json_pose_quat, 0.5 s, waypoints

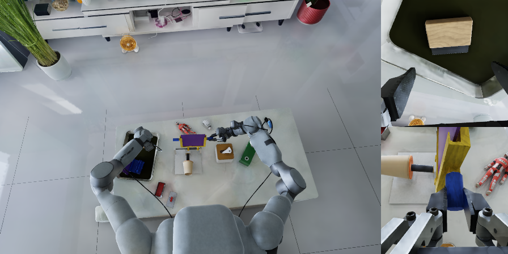R 551 -122 225, 6 70 -71, 100 -5 4, 19. L 633 333 78, 34 19 -92, -50 87 -1, 82. Camera 69 29 1474, 42 -2 -91, -7 -100 -1
{"right": {"position": [0.551, -0.122, 0.225], "rotation": [0.250, -0.665, -0.642, -0.288], "gripper": 0.019}, "left": {"position": [0.633, 0.333, 0.078], "rotation": [0.192, -0.252, 0.947, 0.047], "gripper": 0.082}}

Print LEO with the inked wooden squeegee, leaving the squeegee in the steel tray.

{"right": {"position": [0.555, -0.123, 0.225], "rotation": [0.248, -0.667, -0.640, -0.290], "gripper": 0.016}}
